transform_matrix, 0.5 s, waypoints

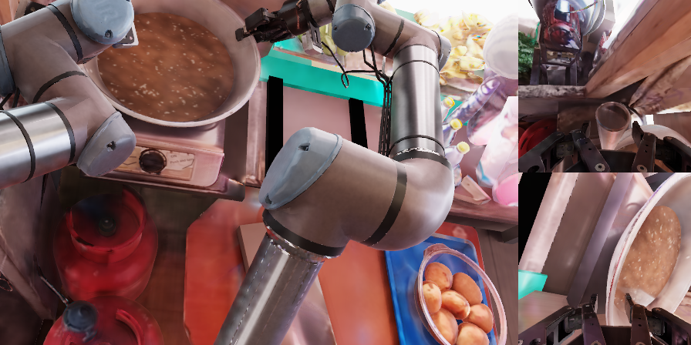R 766 -57 295, -6 63 -77, -50 65 57, 43. L 530 256 327, 35 36 -87, 92 6 39, 66. Camera -3 -1 1065, 49 -17 -85, 19 -93 30
right matrix: -0.862 -0.503 -0.056 0.766 -0.421 0.651 0.631 -0.057 -0.281 0.568 -0.774 0.295; gripper: 0.043
left matrix: -0.190 0.918 0.348 0.530 0.932 0.056 0.359 0.256 0.310 0.392 -0.866 0.327; gripper: 0.066

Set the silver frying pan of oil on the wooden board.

right matrix: -0.863 -0.502 -0.059 0.765 -0.421 0.651 0.631 -0.053 -0.279 0.570 -0.773 0.290; gripper: 0.039
left matrix: -0.190 0.919 0.345 0.533 0.931 0.057 0.360 0.258 0.311 0.390 -0.867 0.320; gripper: 0.062
